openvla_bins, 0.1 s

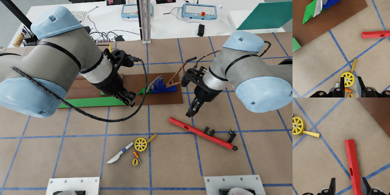R 194 60 538, -14 62 77, 58 -58 57, 43. L -65 20 472, 33 49 80, 81 29 -51, 23. Camera 696, -5 -41 -91

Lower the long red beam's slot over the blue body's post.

128 128 128 129 128 127 124 128 128 128 128 128 128 67
